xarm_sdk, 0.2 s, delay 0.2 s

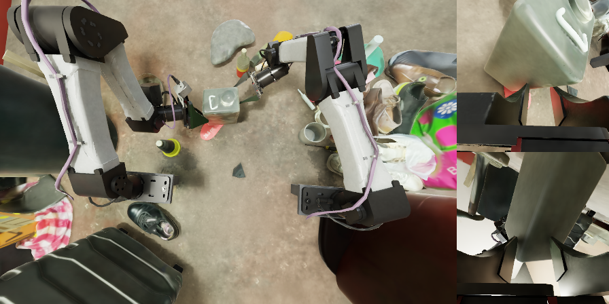R 362 12 152, -37 83 -42, -73 -54 -42, 55. L 267 141 137, 33 -85 -40, -68 -51 53, 35. Camera 67 5 741, 11 5 -99, 7 -100 -4
right.set_servo_cartesian([362.5, 11.9, 152.2, -135.1, 53.3, -14.9])
right.set_gripper_position(540)
left.set_servo_cartesian([267.5, 141.3, 136.7, 127.3, -48.6, -8.5])
left.set_gripper_position(346)

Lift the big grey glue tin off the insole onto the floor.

right.set_servo_cartesian([354.1, 28.5, 184.9, -131.7, 55.1, -11.3])
right.set_gripper_position(499)
left.set_servo_cartesian([279.6, 129.5, 173.0, 124.7, -48.6, -8.0])
left.set_gripper_position(331)
